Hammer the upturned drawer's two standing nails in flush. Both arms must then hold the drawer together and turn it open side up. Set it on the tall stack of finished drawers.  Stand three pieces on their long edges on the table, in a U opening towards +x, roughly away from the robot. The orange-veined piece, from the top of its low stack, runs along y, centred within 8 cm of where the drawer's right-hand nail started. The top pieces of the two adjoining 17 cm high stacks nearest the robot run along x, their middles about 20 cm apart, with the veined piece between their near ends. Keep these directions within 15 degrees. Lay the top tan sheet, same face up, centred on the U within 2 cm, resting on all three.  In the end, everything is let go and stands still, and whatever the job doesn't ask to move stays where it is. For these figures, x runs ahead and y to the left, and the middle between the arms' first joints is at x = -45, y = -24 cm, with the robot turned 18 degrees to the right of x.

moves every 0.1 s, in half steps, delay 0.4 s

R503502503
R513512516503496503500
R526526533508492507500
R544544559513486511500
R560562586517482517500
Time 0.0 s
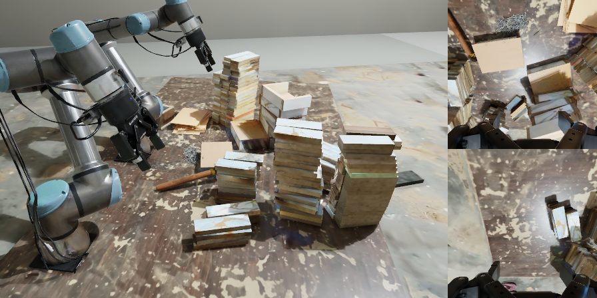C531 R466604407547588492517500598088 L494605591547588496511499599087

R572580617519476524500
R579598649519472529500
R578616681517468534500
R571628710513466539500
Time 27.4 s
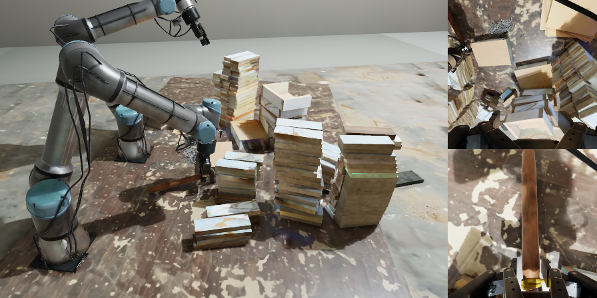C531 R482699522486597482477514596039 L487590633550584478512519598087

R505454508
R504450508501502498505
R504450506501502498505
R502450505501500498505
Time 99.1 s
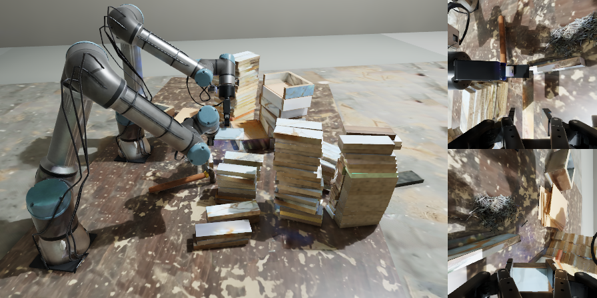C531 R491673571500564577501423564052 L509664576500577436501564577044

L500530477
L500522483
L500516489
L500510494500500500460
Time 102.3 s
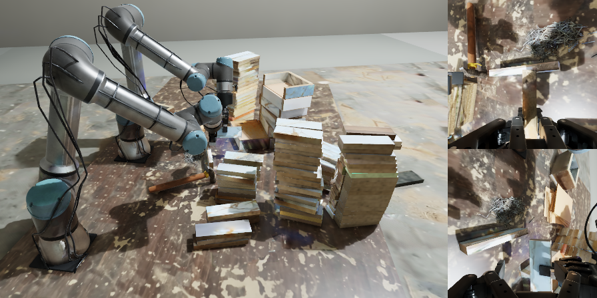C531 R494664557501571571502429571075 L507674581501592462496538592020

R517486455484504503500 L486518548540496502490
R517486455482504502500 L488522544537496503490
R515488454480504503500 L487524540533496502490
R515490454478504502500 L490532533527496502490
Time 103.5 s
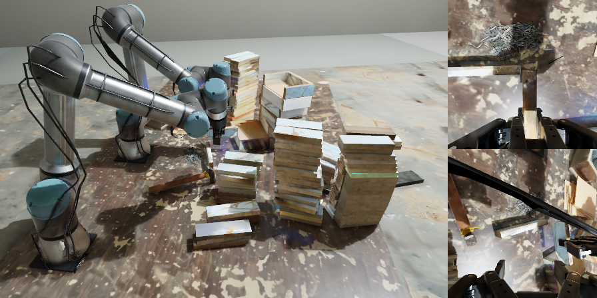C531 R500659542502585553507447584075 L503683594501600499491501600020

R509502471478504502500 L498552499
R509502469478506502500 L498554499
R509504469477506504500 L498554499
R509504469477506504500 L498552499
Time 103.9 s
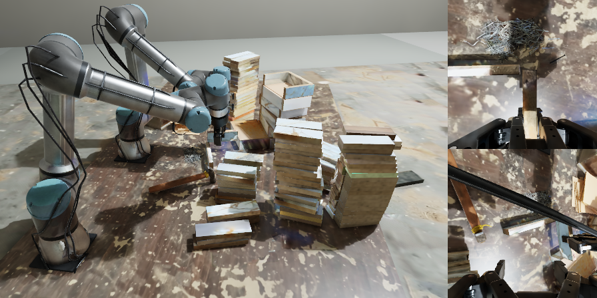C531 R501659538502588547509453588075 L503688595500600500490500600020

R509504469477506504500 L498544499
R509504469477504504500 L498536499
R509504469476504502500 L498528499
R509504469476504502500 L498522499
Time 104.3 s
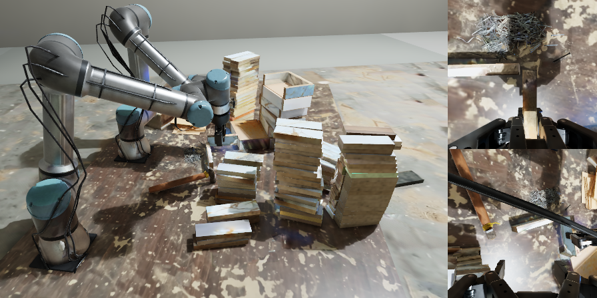C531 R502659535503592539511461592075 L503693595500600500490500600020

R509504469476504502500 L498516499
R509504469477506504500 L498510499
R510504467477506504500 L498506499500502500524
R510504467477506504500 L498504499500502500524
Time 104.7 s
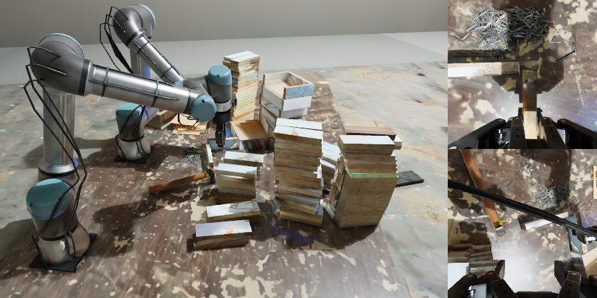C531 R503659531502596529513471595075 L503698595500600500490500600020

R510504467477506504500 L498504499500502500524
R509504469477504504500 L498504499500500500524
R509504469478504502500 L498496499499500502523
R509504469478504502500 L498488499499500502508
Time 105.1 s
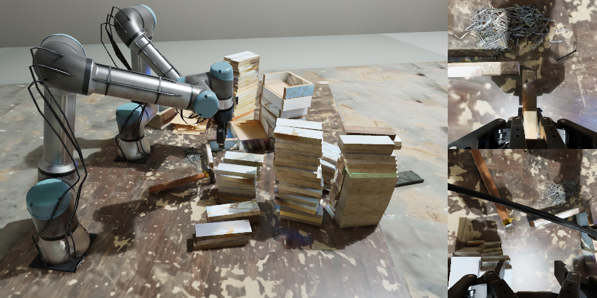C531 R505659527502598519516481597075 L503699595500600500490500600020

R509502469478504502500 L500478500
R509500469480504503500 L500470500
R509500471482504502500 L502468501
R509492471487504501500 L502464501
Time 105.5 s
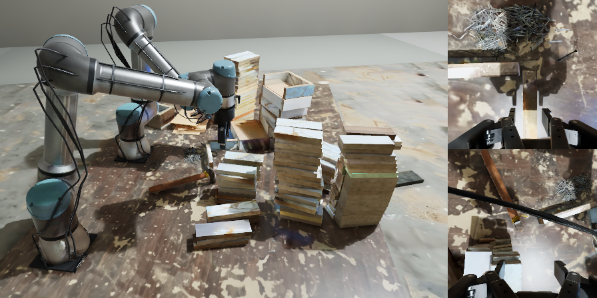C531 R506659524501599511517489598075 L503699595500600500491500600044

R509486469491502501500 L502460501
R510480467 L502456501
R511476466 L502454501
R510474467 L502456501
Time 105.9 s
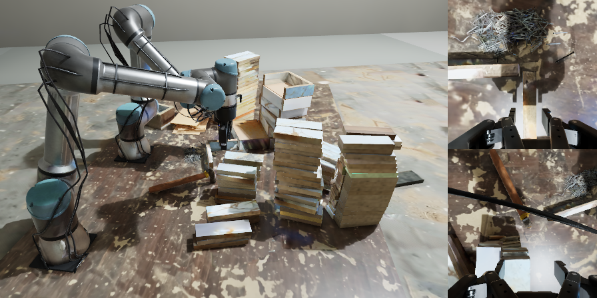C531 R507658520501600503519497598075 L503697594499600500491500600044

R509474469 L502460501
R508480478 L502470501
R506488485 L502478501
R504492491 L502486501
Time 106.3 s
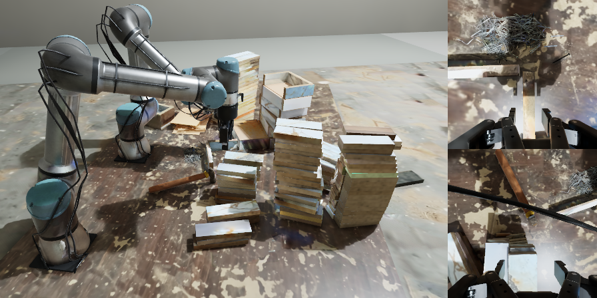C531 R508656516500600500520500598075 L503692595499600500491500600044

R502496494 L502490501
R500498496 L502492501
L500494500
L500496500
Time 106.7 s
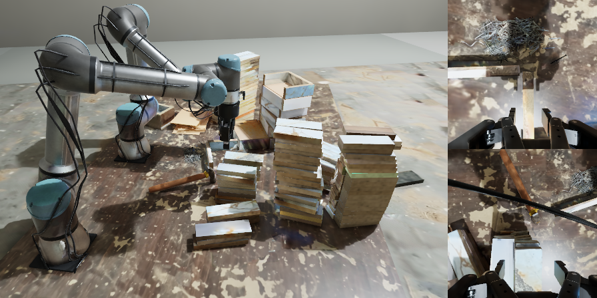C531 R509654514500600500520500598075 L503689595499600500491500600044

hold
hold
hold
hold
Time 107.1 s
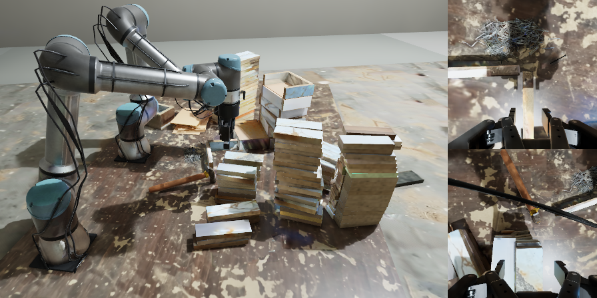C531 R509653514500600500520500598075 L503688595499600500491500600044

hold
R499510502 L500496496496500499500
R501516503 L500490489494500500500
R500526504 L499484480487502500500
R500536504 L499478474484502498500
R500544506500498500500 L499472470479504499500
R500548506 L497470467477504498500
R500548506 L498468465475504499500
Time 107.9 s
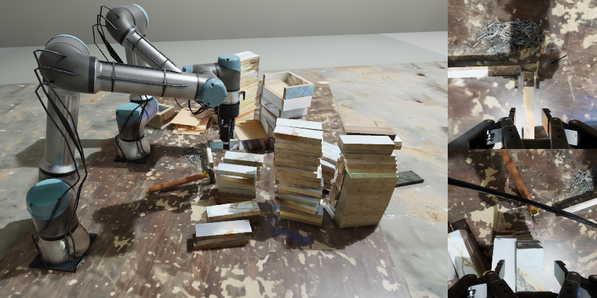C531 R509654513500600500520500598075 L503688594500600498491502600044

R500548506 L496468464475504499500
R500548504 L497466463475504499500
R500550504 L497466463475504499500
R500546504 L497466463475504499500
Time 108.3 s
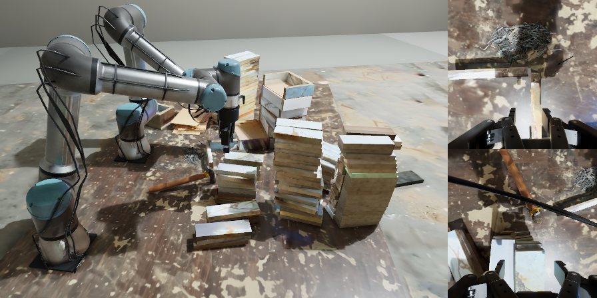C531 R509658514501600500519500598075 L503685591500600491492509599044

R501544503 L497466463475504499500
R501532503 L498468465475504499500
R501522503 L498468465475504499500
R499514502 L498468465475504499500
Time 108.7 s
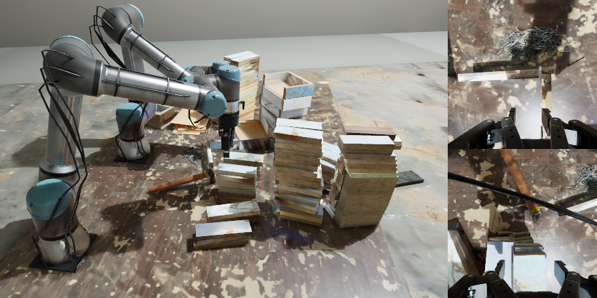C531 R509664514501600500519500598075 L502680586500598479494521597044

R499508502 L496466464475502497500
R499506502499498502460 L497466463475502497500
R499504502499498502460 L497466463475502497500
R501502503499498502460 L499466463475504497500
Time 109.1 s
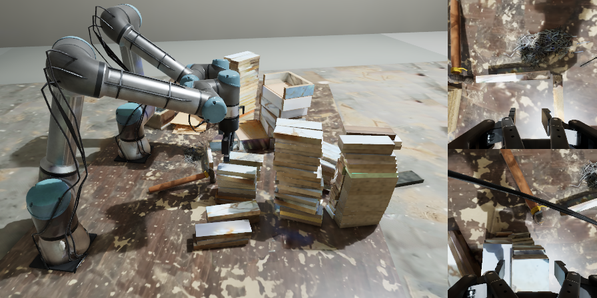C531 R509667514501600500519500598075 L502677582500595470495530595044

L498468465477504500500
R502498501500500500460 L500474472481504499500
R500490500500500500460 L498474471481504499500
R500484500501500498460 L498474471481504499500
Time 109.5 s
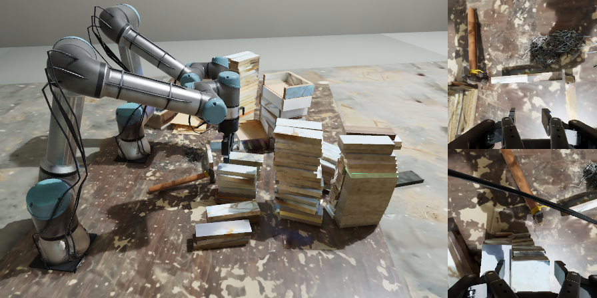C531 R509669514500600500518500598064 L501672577501591459496541591044

R500474500501500498460 L497472469479504499500
R500464500 L497470467477502500500
R500456500 L497470467475502499500
R500454500 L498468465475502499500
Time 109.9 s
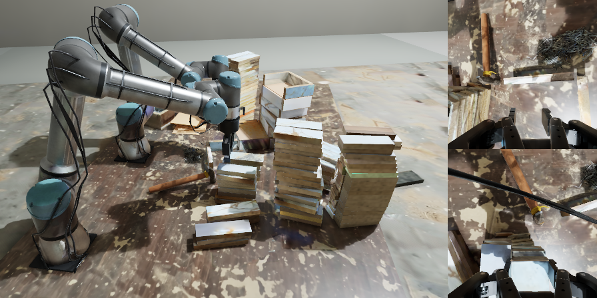C531 R509668514499600500518501598055 L501669573500587451498549587044

R500456500 L497472467477504498500
R500460500 L498474471479504499500
R501470498 L498482478485502499500
R501478498 L499490487489502500500
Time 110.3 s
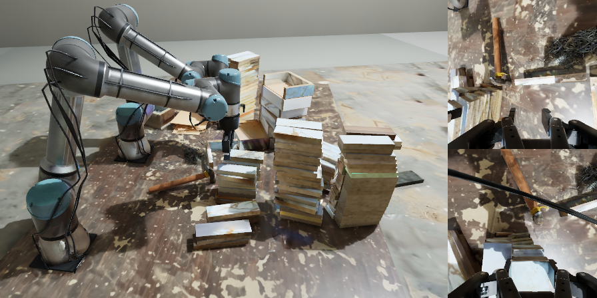C531 R509665515500600500518500598055 L501666570500583444499556583044

R501486498 L498496493
R501490498 L500500496
R500494500
R500494500
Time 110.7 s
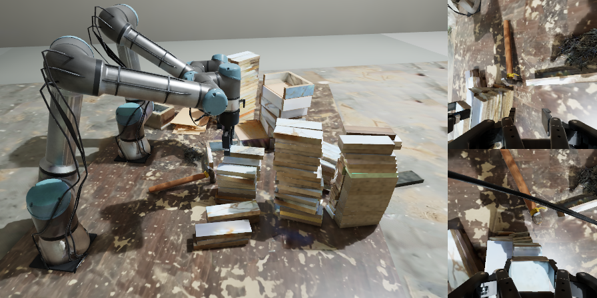C531 R509661515500600500518500598055 L501662566500578437500563578044

hold
hold
hold
hold
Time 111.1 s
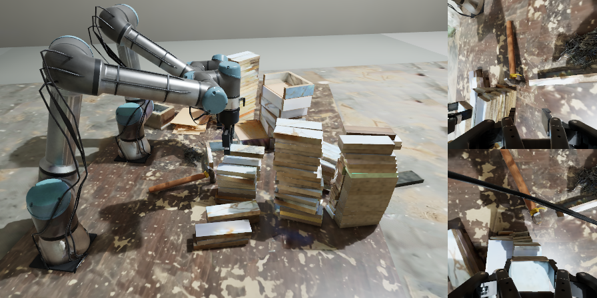C531 R509660515500600500518500598055 L501662566500576435500565576044

hold
hold
R471496532512494496490
R414482592534482489490
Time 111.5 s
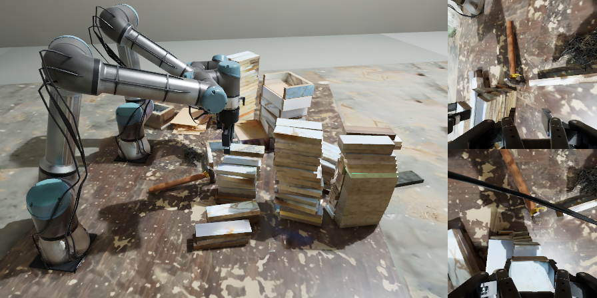C531 R509659515501600500518500598055 L501662566499576435500565576044

R382474620546474485490
R394476608539476487490
R422482578529482492490
R453490545517488496490
R475496522508494496490
R488500510
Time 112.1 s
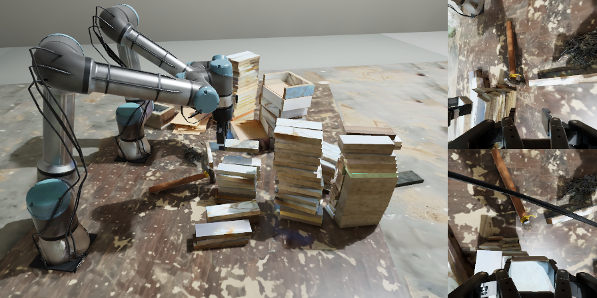C531 R500657524504599513511487598055 L501662566499576435500565576044

R493500506
R497502503
hold
hold
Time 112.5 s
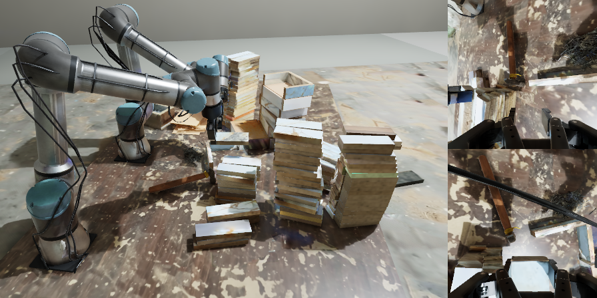C531 R495656529506598520507480598055 L501662566499576435500565576044

hold
hold
hold
R502506505504500501490
